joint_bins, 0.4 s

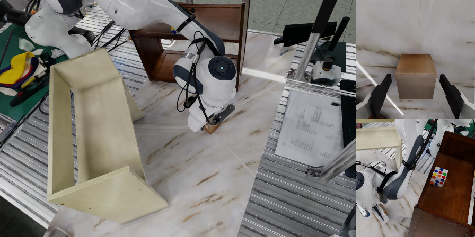R joints -4 43 -2 -89 5 122 56, 651 -58 46, -19 6 -98, -35 -94 1, 84. Camera 857 -445 771, -38 40 -84, 88 45 -18

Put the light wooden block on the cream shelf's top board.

129 130 128 128 128 130 129 134
